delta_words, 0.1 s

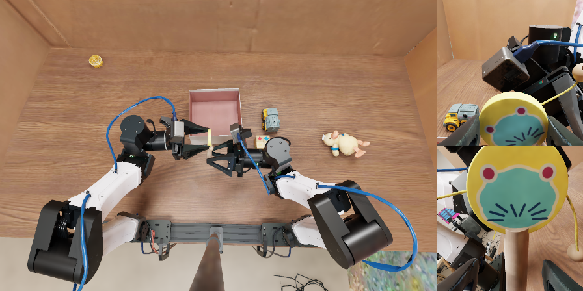R -14 638 186, -100 1 3, 2 65 76, 48. L -27 596 225, 100 1 5, 5 -2 -100, 48. Camera 843, 1 95 32, 100 -1 0

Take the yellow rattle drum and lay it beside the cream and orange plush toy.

R down 1 away 4 tipaway 1 cw 1 close 1 L right 0 tipaway 0 close 42
